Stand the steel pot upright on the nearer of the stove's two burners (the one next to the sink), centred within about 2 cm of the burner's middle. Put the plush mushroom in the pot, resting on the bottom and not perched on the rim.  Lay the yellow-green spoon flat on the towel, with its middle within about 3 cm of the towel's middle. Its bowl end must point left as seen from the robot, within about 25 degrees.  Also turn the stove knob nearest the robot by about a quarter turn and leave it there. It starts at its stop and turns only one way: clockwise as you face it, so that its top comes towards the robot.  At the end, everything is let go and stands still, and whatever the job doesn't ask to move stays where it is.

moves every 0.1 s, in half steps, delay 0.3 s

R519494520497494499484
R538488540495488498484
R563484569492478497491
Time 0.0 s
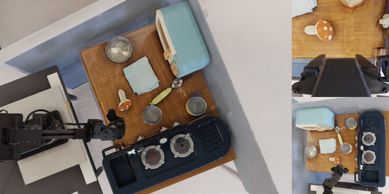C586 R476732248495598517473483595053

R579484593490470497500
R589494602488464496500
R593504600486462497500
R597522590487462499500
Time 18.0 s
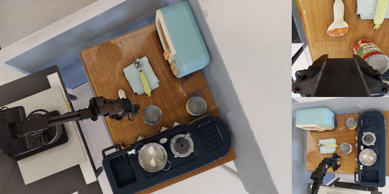C586 R485732260509599487405504468046

R488512533494496500500
R495504515496494502500
R498498505
hold
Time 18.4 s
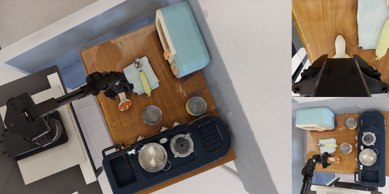C586 R480739273505598481405499469046

R499496503
R499496503
hold
hold
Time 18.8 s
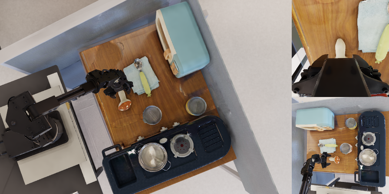C586 R479739273505598481405499468046

hold
hold
hold
R502516495
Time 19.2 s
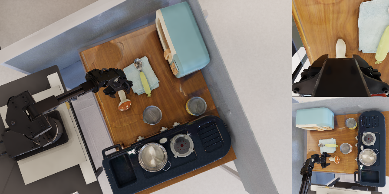C586 R479739274505598480406498467046

R502534488
R500548485
R501552482
R496548480
R498542479
R498526486500504500460
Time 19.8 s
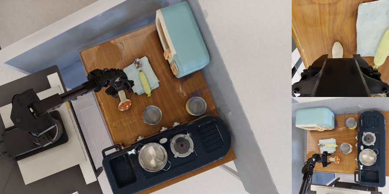C586 R481745274508598480407500464046

R498512490500504500460
R498506494501502502469
R500504494501502502487
R500504494500504500487
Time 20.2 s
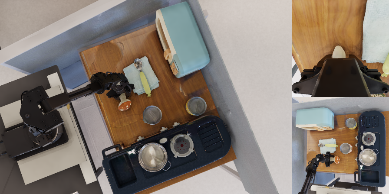C586 R481750272507598480406500465014

R498504494500504500487
R498504496
R498504496
hold
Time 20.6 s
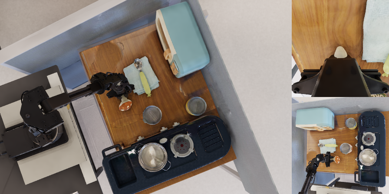C586 R481750272507598480406500466014

hold
hold
hold
R499474503
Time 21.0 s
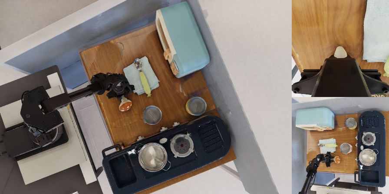C586 R481750271507598480406500466014

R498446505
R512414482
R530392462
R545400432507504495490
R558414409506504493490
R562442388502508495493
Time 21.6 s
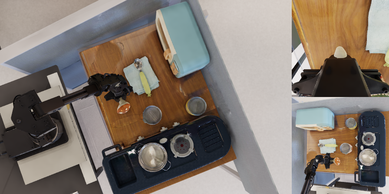C586 R480739267504597476407495464013

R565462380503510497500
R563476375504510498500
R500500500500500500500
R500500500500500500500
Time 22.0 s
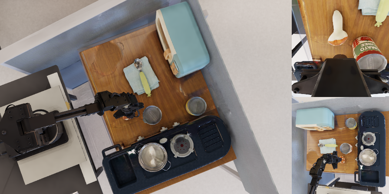C586 R492727248507597479408498461000

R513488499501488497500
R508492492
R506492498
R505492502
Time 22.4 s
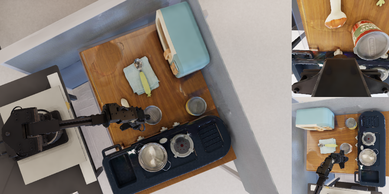C586 R495727243506598479408498461000

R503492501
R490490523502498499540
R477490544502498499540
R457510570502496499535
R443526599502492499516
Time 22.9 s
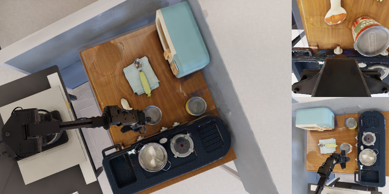C586 R495726243507598479408498461011

R445546596500488500505
R456554583502486499500
R468548554499488503500
R479540533499492503500
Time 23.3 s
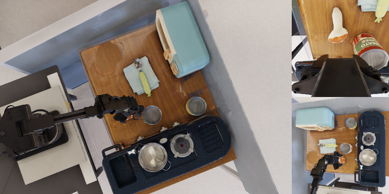C586 R487731259509598481407501462046

R488524518
R490510508
R495504504
R494504502
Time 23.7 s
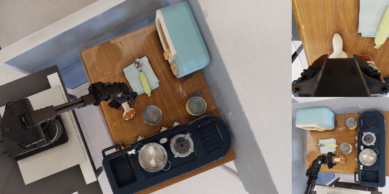C586 R484737264509598482409501459046

R496504502
R496504502
R497502503
hold
hold
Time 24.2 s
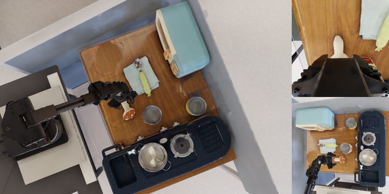C586 R483737264509598482409501459046

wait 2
R498520496498498501500
R497538493496496502500
R495548489
R499550487
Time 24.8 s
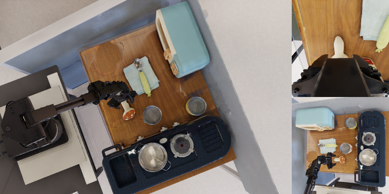C586 R483738264510598482409501458046

R501546487
R502542488
R501524491499502503460
R498510490499504503460
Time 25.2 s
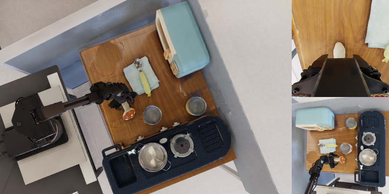C586 R483748264510598481411500455046

R502500495500502500469
R502498495500502500487
R502500495500502500487
R502500495500502500487
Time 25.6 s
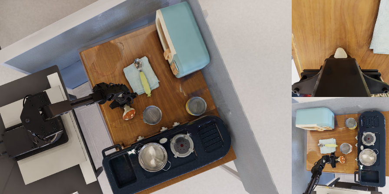C586 R483751263509598480411499455014

R500500496
R501500497
hold
hold
hold
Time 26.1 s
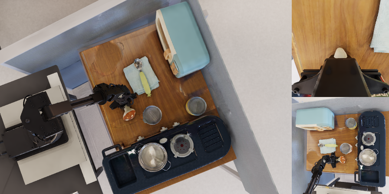C586 R483751263509598480410499456014

hold
R499470503
R498440505
R514406481
R533384458503502497490
R556396425504508494490
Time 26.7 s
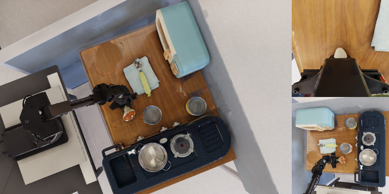C586 R482747262507597478410497456014

R565418402506510493490
R568452381503514497490
R570472372501516497490
R564488376502514499490
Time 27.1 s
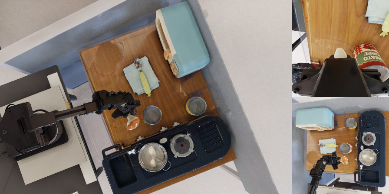C586 R490730250507598479412496453013

R554504385503512501490
R538508413501510502490
R523512441502510504490
R510506472503504503490
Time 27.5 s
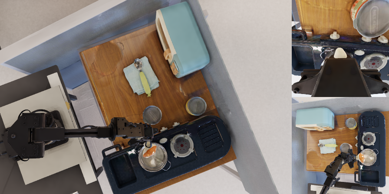C586 R505725226510597479410500457013

R503502492
hold
R503496501
hold
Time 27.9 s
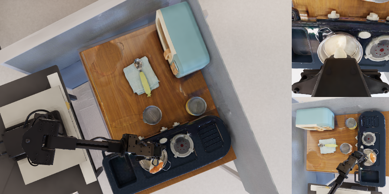C586 R507726220508597479409499459013

hold
hold
hold
hold
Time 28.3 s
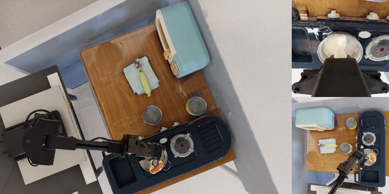C586 R507726220508598479409499460013

R498516501
R498532501
R495544498
R495548498
R492546497
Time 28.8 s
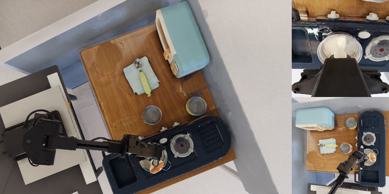C586 R507727220509598480409499459013

R495540498
R495526498498502501522
R496514500499502503522
R497506499498500501516
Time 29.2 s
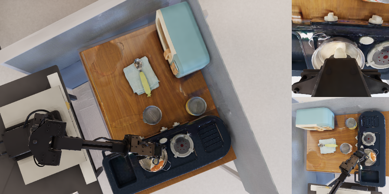C586 R507735221509598481409500458013

R497504497
R498504496
hold
hold
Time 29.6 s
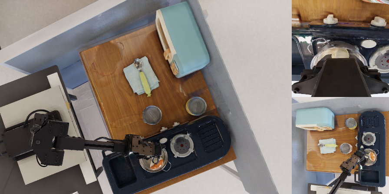C586 R507736221508598481409499459033

hold
hold
hold
hold
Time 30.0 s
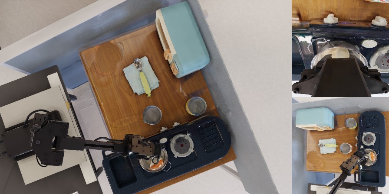C586 R507737221508598480409499459033

R497470503
R499442507
R493424535504504500476
R487414564508508499476
R486470588512512497487
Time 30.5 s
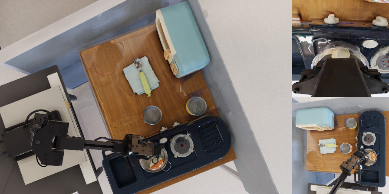C586 R504733221504598480408496461029

R484530604517512499500
R486560575515506505500
R490564543510502504500
R495558519506502504500
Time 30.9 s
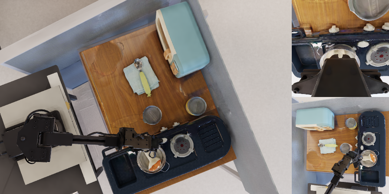C586 R502729234504599487404500471010

R496550510
R499542507
R499538507
R499524507
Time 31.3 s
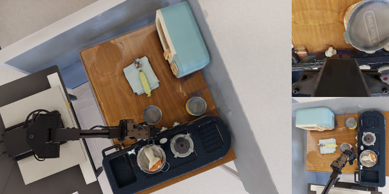C586 R502739237503599489404500473010

R499510507
R500502506
R500500506
R500500506
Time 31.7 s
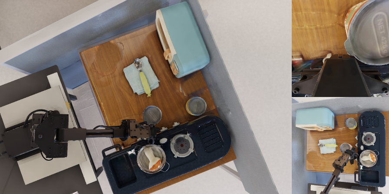C586 R502744237502599490404499472010

R500500506
R500500506
R500500504
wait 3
R497498497501502497500
R493498494501504497500
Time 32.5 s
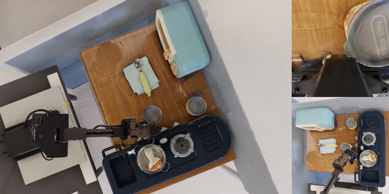C586 R502744237502600490404499472010

R491496493501500497500
R489498489501496497500
R489494489499492498500
R485494491500492500500
R487496488499492498500
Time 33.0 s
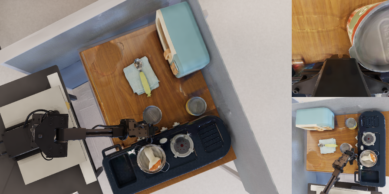C586 R500745238503600491404500471010

R487496488499494498500
R488498486499494498500
R488498486499494498500
R489498485
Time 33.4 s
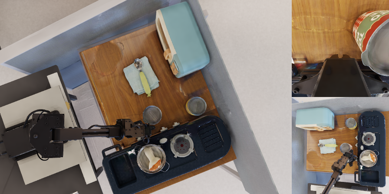C586 R497745238503600492406500465010

R489502483
R491504482
R491508484498500501500
R494510485
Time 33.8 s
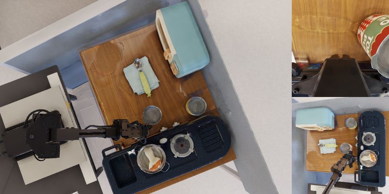C586 R495746238504600492407500462010

R494508485
R497504488498502501500
R497506488
R499504487
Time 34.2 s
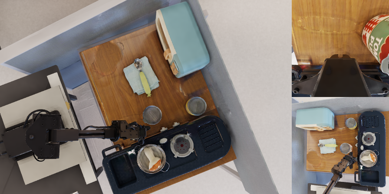C586 R494747237504600492407501462010

R500502489
R499502487
R500500489
R499500487
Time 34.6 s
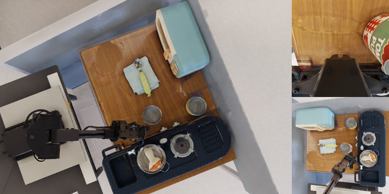C586 R494747237504600492407501462010

R500502489
R501500491
R501500493
R500500494
R500500496
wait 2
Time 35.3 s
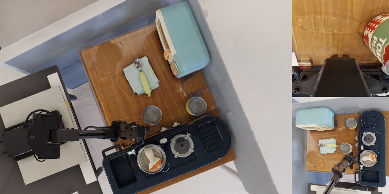C586 R494748237503600492407500462010

hold
R499488507
R497476514
R502448514
R509422511
R512428514
R513444516
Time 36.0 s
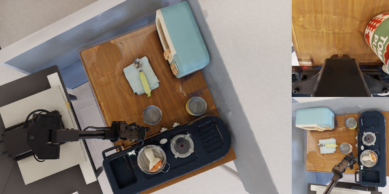C586 R492745236501600491407497463010

R507468517
R505484517
R503492518
R503492518
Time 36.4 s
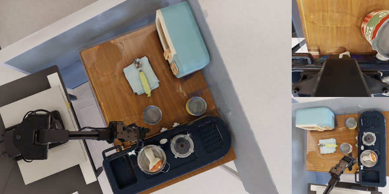C586 R493736235502600490407498464010

R503492518
R502492516
R501492513
R501496508
R501498508
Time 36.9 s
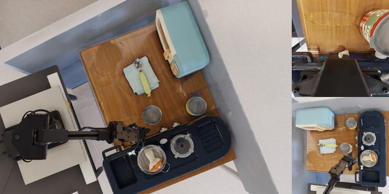C586 R494735235502600490407498464010

R500498506
hold
hold
hold
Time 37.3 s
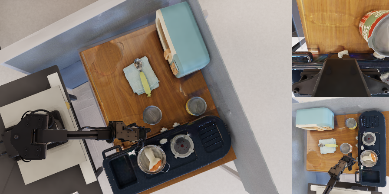C586 R494735236502600490407498463010

hold
R510520492
R522538485500498500500
R516546487
R509548490
R503530492
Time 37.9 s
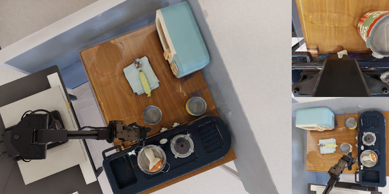C586 R496736236503600491408499462010

R499516492
R501508493
R501506493
R501506493
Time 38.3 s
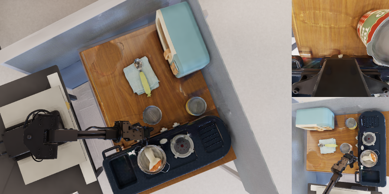C586 R497742236502600491408498461010

R500508494
R500506496
R498502496
hold
hold
